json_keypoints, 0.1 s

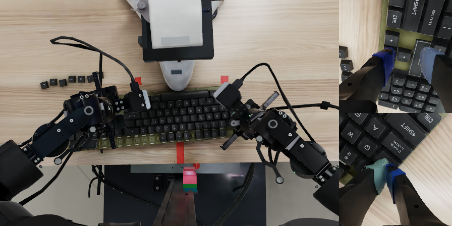R 197 -134 39, 19 17 -97, 70 -71 1, 0. L 215 150 57, 11 -9 -99, -97 -22 -9, 26. Camera 147 -7 853, 7 4 -100, -1 -100 -4
{"right": {"points": [173.6, -154.9, 155.2, 189.8, -127.0, 39.2, 203.9, -141.2, 39.5]}, "left": {"points": [202.1, 161.1, 175.8, 193.1, 144.7, 55.1, 237.3, 154.9, 59.0]}}

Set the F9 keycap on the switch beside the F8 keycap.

{"right": {"points": [173.3, -154.9, 155.2, 189.8, -127.0, 39.2, 203.9, -141.2, 39.5]}, "left": {"points": [228.6, 182.8, 175.6, 229.9, 163.3, 55.0, 273.5, 176.0, 62.2]}}
